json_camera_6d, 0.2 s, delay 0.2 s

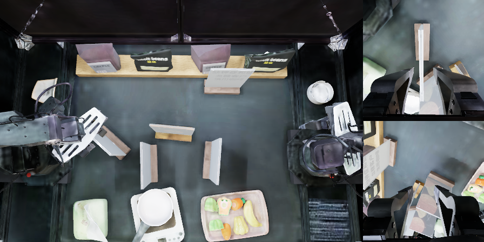R 303 33 584, -40 -2 92, 27 95 13, 31. L -240 53 677, 1 15 99, 66 -74 10, 32. Camera 865, 0 -14 -99
{"right": {"position": [0.303, 0.033, 0.584], "rotation": [0.879, -0.297, 0.374, 0.266, 0.955, 0.133], "gripper": 0.031}, "left": {"position": [-0.240, 0.053, 0.677], "rotation": [-0.748, -0.655, 0.106, 0.664, -0.741, 0.101], "gripper": 0.032}}

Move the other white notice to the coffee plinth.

{"right": {"position": [0.303, 0.033, 0.584], "rotation": [0.880, -0.295, 0.373, 0.264, 0.955, 0.133], "gripper": 0.032}, "left": {"position": [-0.244, 0.053, 0.680], "rotation": [-0.748, -0.658, 0.093, 0.664, -0.739, 0.114], "gripper": 0.000}}
